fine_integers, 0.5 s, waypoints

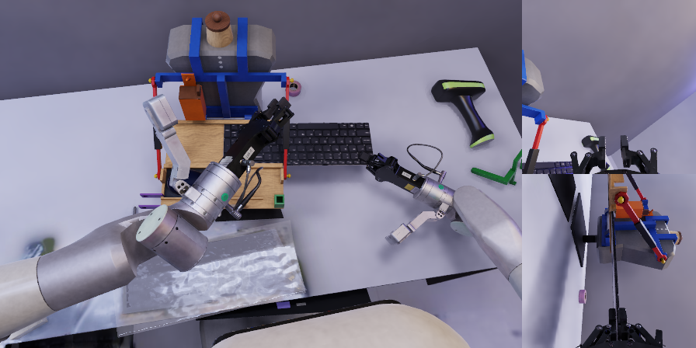R 418 -281 100, 69 72 1, -2 0 100, 5. L 430 -67 363, 67 -74 3, -49 -42 76, 19. Camera 124 29 848, 38 -9 -92, -22 -98 0
41769,-28110,9969,6904,17680,17728,451,42979,-6694,36326,16516,305,11262,1854

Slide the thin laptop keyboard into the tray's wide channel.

41958,-26452,9812,6951,17685,17773,228,42988,-6694,36338,16523,309,11262,1952
